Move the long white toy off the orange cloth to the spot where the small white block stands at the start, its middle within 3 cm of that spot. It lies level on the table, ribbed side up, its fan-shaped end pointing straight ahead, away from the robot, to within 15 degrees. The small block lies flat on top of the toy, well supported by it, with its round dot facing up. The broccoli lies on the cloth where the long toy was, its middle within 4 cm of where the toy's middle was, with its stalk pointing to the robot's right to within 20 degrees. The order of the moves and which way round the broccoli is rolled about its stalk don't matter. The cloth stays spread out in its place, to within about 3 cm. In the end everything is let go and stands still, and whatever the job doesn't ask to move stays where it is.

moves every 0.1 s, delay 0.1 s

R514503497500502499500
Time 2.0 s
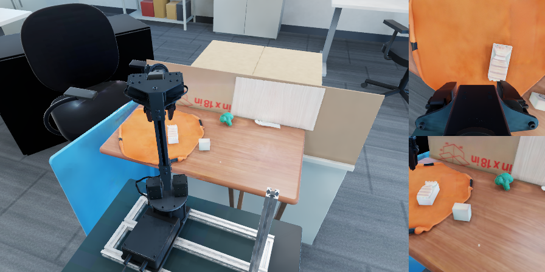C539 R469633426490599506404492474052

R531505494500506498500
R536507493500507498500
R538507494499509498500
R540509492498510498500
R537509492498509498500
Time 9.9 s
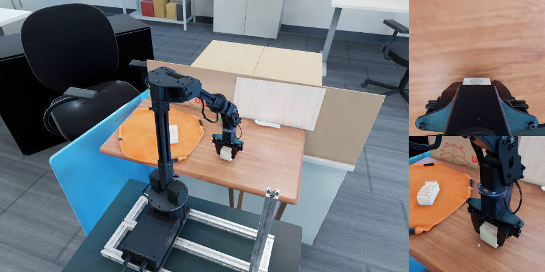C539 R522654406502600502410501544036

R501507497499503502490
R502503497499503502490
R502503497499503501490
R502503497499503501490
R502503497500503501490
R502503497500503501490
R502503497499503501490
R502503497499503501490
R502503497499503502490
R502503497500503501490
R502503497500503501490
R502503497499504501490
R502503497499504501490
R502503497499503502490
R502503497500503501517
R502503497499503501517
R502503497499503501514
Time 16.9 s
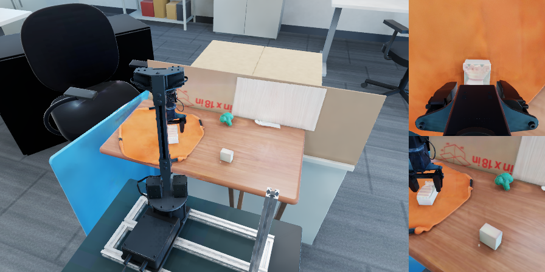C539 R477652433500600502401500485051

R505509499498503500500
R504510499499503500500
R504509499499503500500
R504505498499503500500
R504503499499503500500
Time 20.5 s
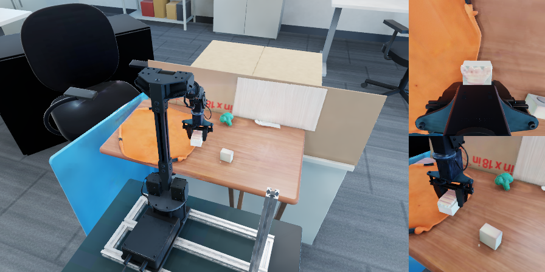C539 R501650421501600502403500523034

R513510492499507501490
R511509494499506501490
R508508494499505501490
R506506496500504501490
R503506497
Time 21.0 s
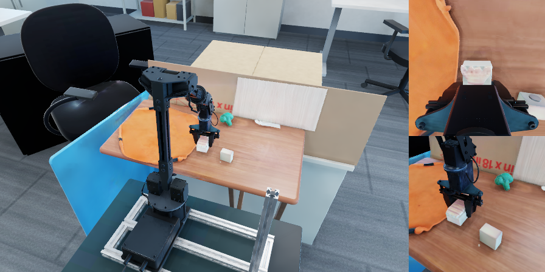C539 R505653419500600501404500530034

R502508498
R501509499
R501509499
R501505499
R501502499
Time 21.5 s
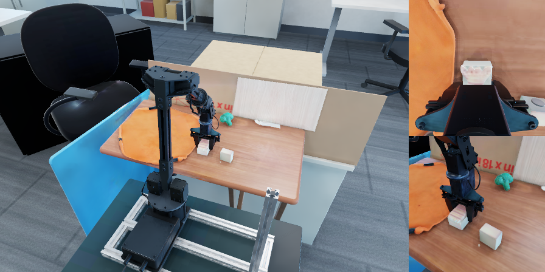C539 R505656419500600501405500530034

R501502498
R501502498
R501502499
R501502499
R501502499
R501502499
R501502499
R501502499
R501502499
R501502499
R501502499
R501502499
R500502499500501500519
R500502499500501500519
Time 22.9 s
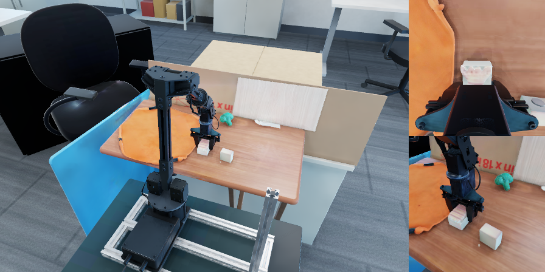C539 R505656419500600502405500531036

R501502498499500500516
hold
hold
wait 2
R500482503501500500500
R499466507502499500500
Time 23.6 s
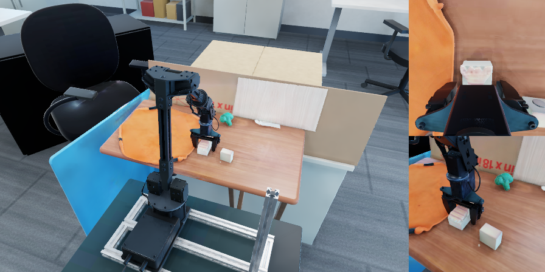C539 R505656418499600499405499531051

R503468505497500501500
R507476503491501502500
R508484498487502504500
R510486498487503504500
R511490496486503505500
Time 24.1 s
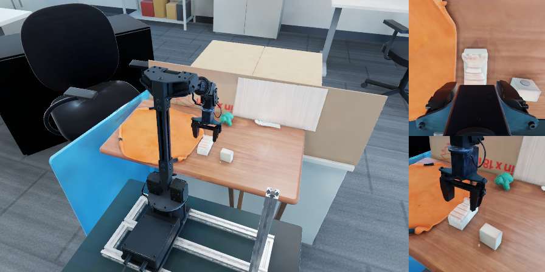C539 R506645417493598483405499532051

R512492495485503505500
R513494495486503505500
R513495495486503505500
R513497494485503505500
R513497494485503506500
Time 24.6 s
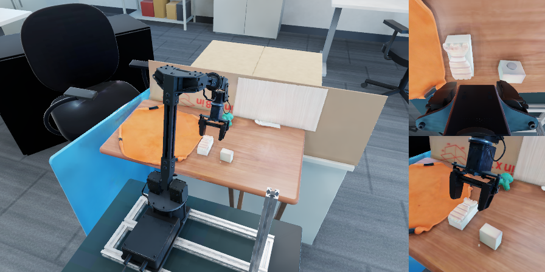C539 R511641413482589457408500538051

R513498494486503507500
R514499494486502506500
R514499493486502506500
R513500493486502507500
R513500494486502507500
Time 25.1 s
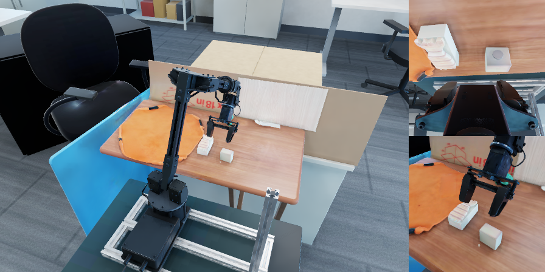C539 R516641409470571436409500542051

R513501494487502506500
R510502496491502504500
R508503497495501503500
R507503498495501503500
R506503498495501503500
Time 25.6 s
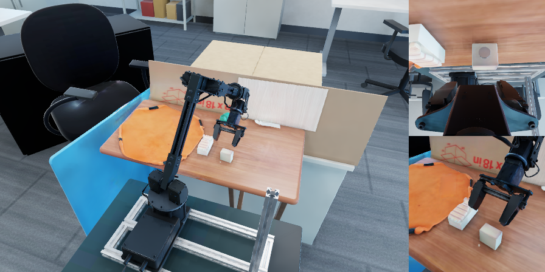C539 R520642407463557427411500545051

R506504498495501503500
R507504498495500503500
R506503498497500501500
R503501499
R502499501
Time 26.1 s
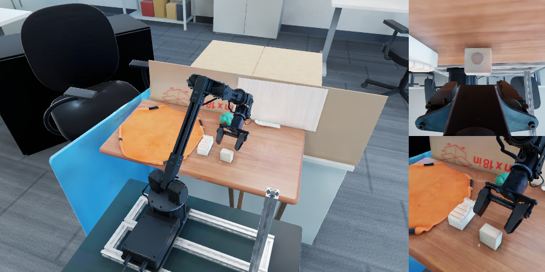C539 R521644406461551423411500546051

R502499501
R502499501
R502498501
R502498501
hold
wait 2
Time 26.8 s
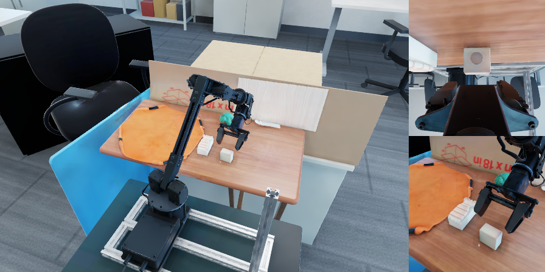C539 R522643406461551423411501546051

R500509500500499500500
R499515500500498500500
R498517499500497501500
R498515499
R498513499
R498511498499498501500
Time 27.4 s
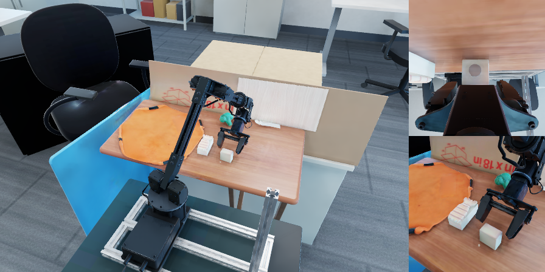C539 R523649406462551423410501544051

R497510498
R497508499
R497508500
R497509500
R497508500
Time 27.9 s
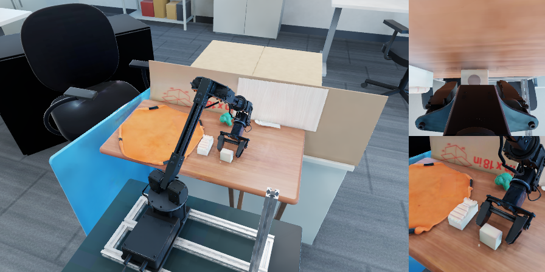C539 R523652406462550422410500544051

R497505500
R497503500
R498503500
R498502500
R498502499
R498502499
R497502500
R497502500
R498503500
R498502500
R498502499
R498502499
R497502500
R497502500501500500460
R497502500501499500460
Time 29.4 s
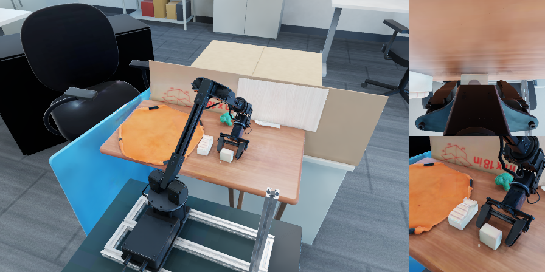C539 R523653406462550422410500544038

R498502500500499500463
R498502500500500500465
R497502499500500501465
R497502499500500500465
R499484501
R501466503501499499490
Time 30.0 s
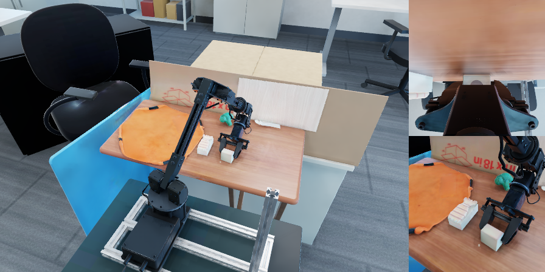C539 R523653406462550422410500544036

R499470503509499495490
R497480503518498492490
R494485503520498491490
R491487503519498492490
R490488504519498492490
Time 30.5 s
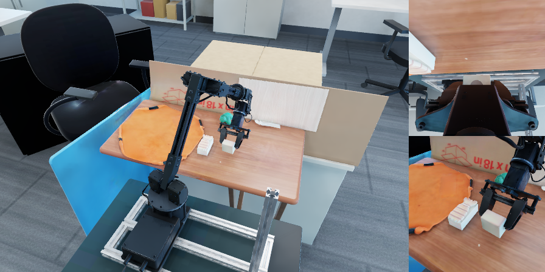C539 R523643406471570435409501542036

R488490505519498492490
R487492505520498492490
R487493505520498492490
R487495505519498492490
R486496506519498492490
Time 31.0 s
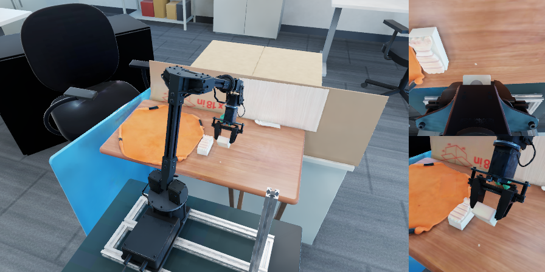C539 R519640409485591461408501539036

R486496506519498493490
R486496505520497493490
R486497504520498493490
R486498504519498493490
R486498505519498493490
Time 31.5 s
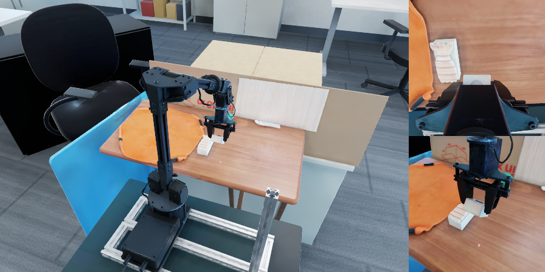C539 R514640412498600493407501536036

R485498505519497493490
R485498504520497494490
R485499505520498494490
R486500504519498494490
R485500504517497495490
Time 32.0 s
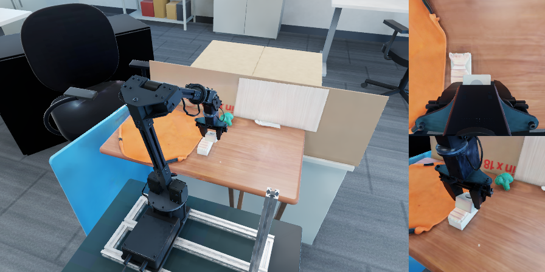C539 R509640415510596527406500534036

R488500502511498497490
R490502501509498498490
R492505502509499498490
R493506501508499498490
R493506501508499498490
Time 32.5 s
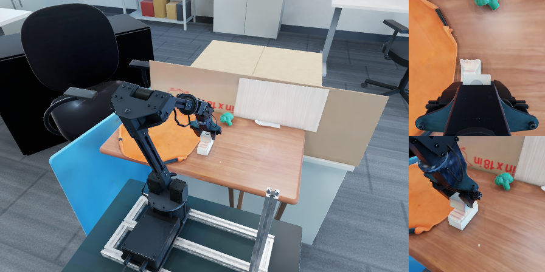C539 R506642416514589543405500532036

R493505500507499498490
R494502500504499499490
R495500499
R497499500
R497500500
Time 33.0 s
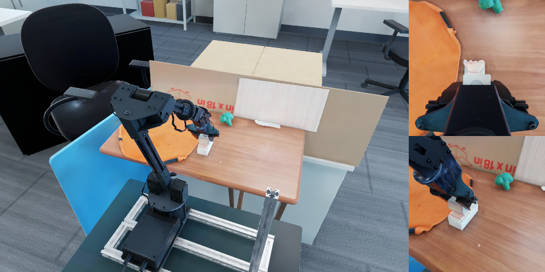C539 R505643417516587548405500531036

R497500500
R497500499
R497500499
R497500499
R497500500
R497500500
R497500499
R497499500
R498500500
R497504499
R496508499500500501490
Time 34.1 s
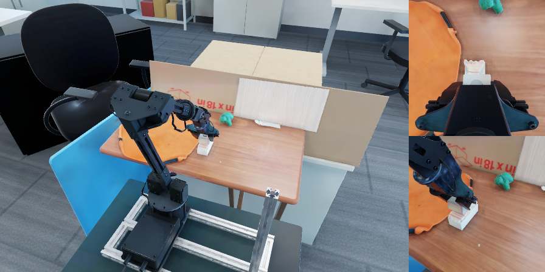C539 R505643417516586549405500531036

R496509499
R496510499
R496511498498499501490
R495511498
R496509498
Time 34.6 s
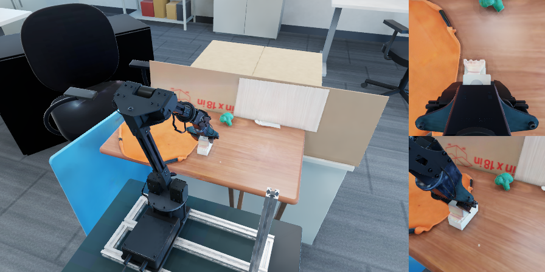C539 R505646417516586548405500531036

R496507498
R496505498
R496504498
R496504497
R496504498
R496504498
R496504497
R496504498
R496504498
R496504497
R496504497
R496505497
R496504498
R496504497499500501517
R496504497499500501517
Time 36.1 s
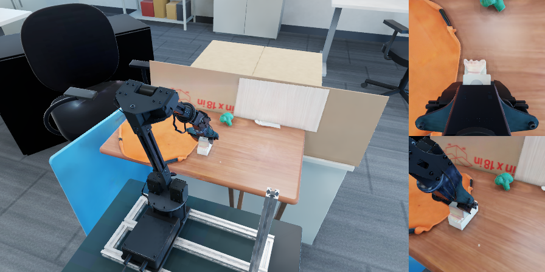C539 R505647417516586549405501530037

R496504497499500502514
R496504498
R496504498
R497503498
R497503498
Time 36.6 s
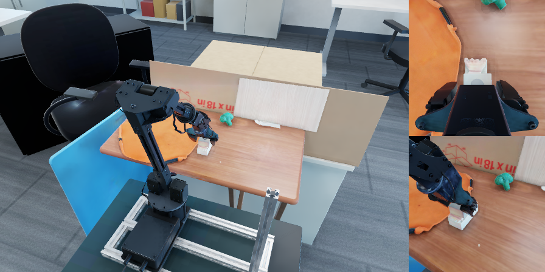C539 R505647417515586548405500530051

R500485502501499499500
R503465507503499498500
R511469520502504500500
R518479530501508502500
R516492527498506504500
R515501526497507505500
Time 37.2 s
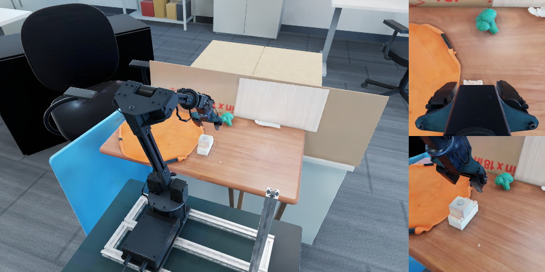C539 R509637426516586548406499533051

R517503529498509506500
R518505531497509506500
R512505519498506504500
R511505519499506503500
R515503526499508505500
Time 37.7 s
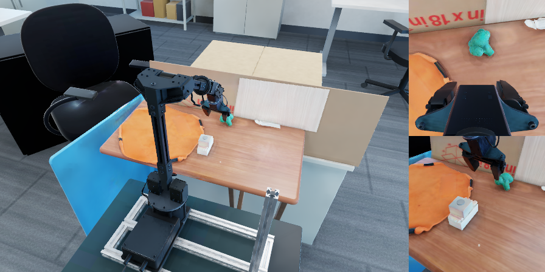C539 R516637439515589543411493544051

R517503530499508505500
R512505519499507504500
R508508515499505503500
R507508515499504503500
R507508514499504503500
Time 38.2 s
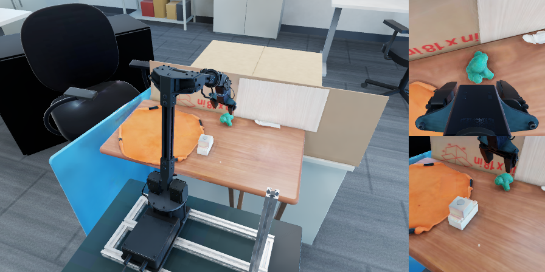C539 R522638450514590541415489552051

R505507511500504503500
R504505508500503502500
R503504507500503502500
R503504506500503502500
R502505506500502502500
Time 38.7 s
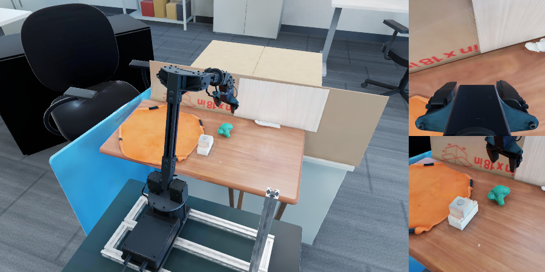C539 R525640454514591540417488555051

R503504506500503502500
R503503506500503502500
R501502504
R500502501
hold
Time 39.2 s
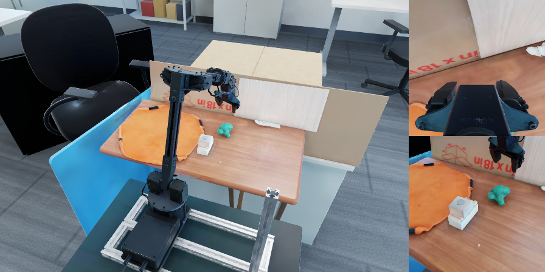C539 R526641456513591540418488556051

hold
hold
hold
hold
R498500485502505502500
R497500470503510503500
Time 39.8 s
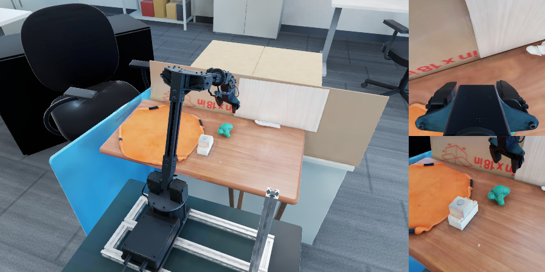C539 R525643455512591539420486558051

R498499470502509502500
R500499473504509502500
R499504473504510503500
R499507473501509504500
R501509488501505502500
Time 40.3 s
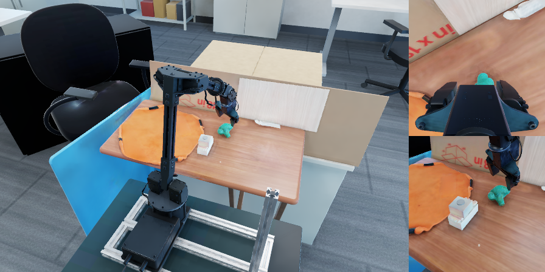C539 R525646441512591539432479571051

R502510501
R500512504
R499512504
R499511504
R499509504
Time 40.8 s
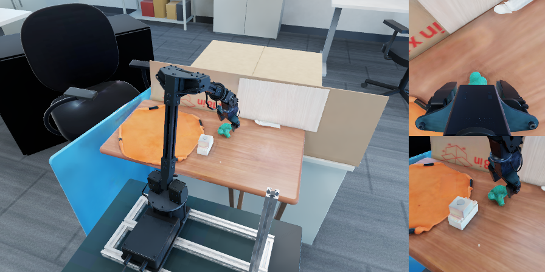C539 R526650441514591539434479572051

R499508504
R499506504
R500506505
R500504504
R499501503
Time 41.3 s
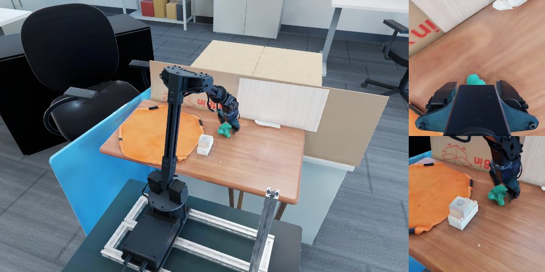C539 R527653442513591539435479573051

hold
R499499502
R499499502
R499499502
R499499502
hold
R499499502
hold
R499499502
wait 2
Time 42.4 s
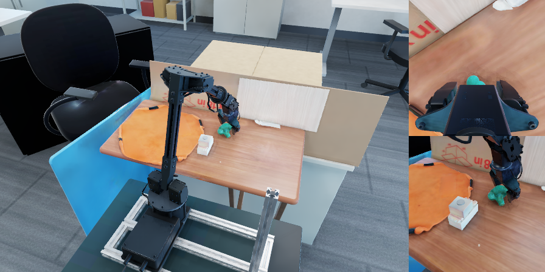C539 R527653442514591539435479573051

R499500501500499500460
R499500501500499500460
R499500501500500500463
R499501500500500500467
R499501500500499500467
